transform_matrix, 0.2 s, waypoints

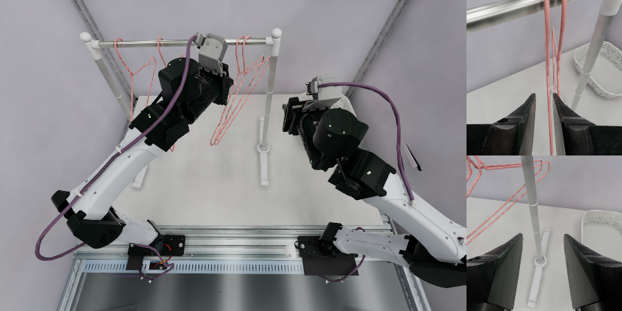R 276 -135 439, 99 14 -1, 14 -99 2, 46. L 355 39 456, 88 -46 -9, -47 -88 -1, 18. Camera -121 11 851, 51 2 -86, 1 -100 -2
right matrix: 0.012 0.144 0.989 0.276 0.018 -0.989 0.144 -0.135 1.000 0.016 -0.015 0.439; gripper: 0.046
left matrix: 0.073 -0.466 0.882 0.355 -0.053 -0.885 -0.463 0.039 0.996 -0.013 -0.090 0.456; gripper: 0.018

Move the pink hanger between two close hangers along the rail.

right matrix: 0.013 0.144 0.989 0.276 0.019 -0.989 0.144 -0.134 1.000 0.017 -0.015 0.439; gripper: 0.047
left matrix: 0.076 -0.463 0.883 0.378 -0.053 -0.886 -0.460 0.027 0.996 -0.012 -0.092 0.452; gripper: 0.017
